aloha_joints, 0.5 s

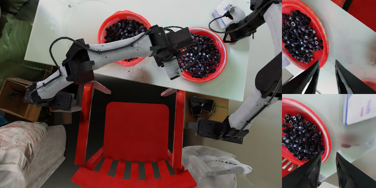R joints 4 124 104 -74 -7 -30, 400 -341 79, -7 12 -99, 56 -82 -14, 39. L joints -61 143 132 -61 3 84, 263 -106 68, 11 -31 -94, -55 77 -32, 39. Camera 1 -8 846, 11 0 -99, 19 -98 2
[-1.070, 2.493, 2.311, -1.058, 0.048, 1.467, 0.39, 0.071, 2.157, 1.820, -1.295, -0.129, -0.532, 0.39]

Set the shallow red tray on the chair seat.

[-1.077, 2.526, 2.377, -1.073, 0.062, 1.474, 0.39, 0.062, 2.159, 1.793, -1.282, -0.138, -0.551, 0.39]
